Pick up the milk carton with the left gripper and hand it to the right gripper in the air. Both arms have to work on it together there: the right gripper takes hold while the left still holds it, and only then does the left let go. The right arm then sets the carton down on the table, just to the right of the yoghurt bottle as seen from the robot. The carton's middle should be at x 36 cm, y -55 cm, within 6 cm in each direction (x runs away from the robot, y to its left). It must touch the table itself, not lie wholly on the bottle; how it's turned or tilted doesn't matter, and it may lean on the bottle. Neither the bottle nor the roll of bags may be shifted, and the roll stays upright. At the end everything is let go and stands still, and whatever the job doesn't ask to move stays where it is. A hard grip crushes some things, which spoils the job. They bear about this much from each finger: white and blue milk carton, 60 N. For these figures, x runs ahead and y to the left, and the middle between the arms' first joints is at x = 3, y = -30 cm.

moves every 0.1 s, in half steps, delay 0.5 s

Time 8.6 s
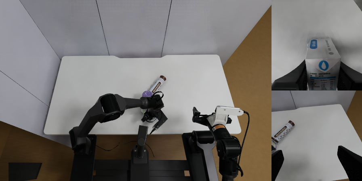C564 R581686316500556583600504498100 L521744325494600504426498432038

L496502498
L496502498
L496502498
L496502498
hold
L497502500
L497502500
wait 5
R494500502496494498480 L493474498500496497490
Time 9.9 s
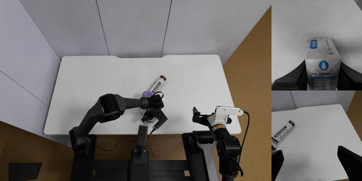C564 R581686316500556583600504498100 L521744325493600504426498432038

R486502505493488495480 L490448495500490494490
R474500510486478491490 L476410497495460486490
R464498513482468489500 L476370500493432474490
R458496516481462487500 L489358509494410463490
R455494515481460487500 L496368511493400461490
R452492515482460489500 L497394508487396464490
R452492515482460489500 L497410508484394466490
